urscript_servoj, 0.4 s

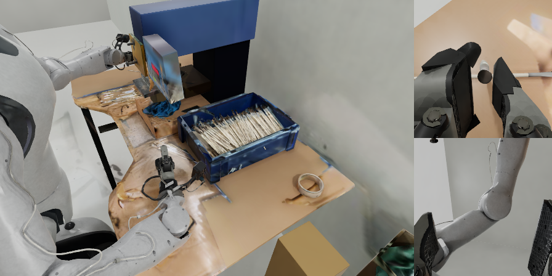R joints -70 -45 48 -82 60 -27 59, 373 -93 146, 25 94 24, -2 25 -97, 63. L joints 57 -52 -105 -46 61 10 -18, 510 776 115, 64 66 -40, 72 -69 0, 7. Camera 212 -709 751, 35 67 -66, 88 -47 0
servoj([-1.2151, -0.7868, 0.8362, -1.4268, 1.0417, -0.4789, 1.0216]) # right
rq_move(121) # right
servoj([0.9983, -0.9078, -1.8284, -0.8013, 1.0664, 0.1790, -0.3060]) # left
rq_move(240) # left

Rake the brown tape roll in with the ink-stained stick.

rq_move(119) # right
servoj([1.1363, -0.9281, -1.8698, -0.9850, 1.0478, 0.2393, -0.3946]) # left
rq_move(255) # left
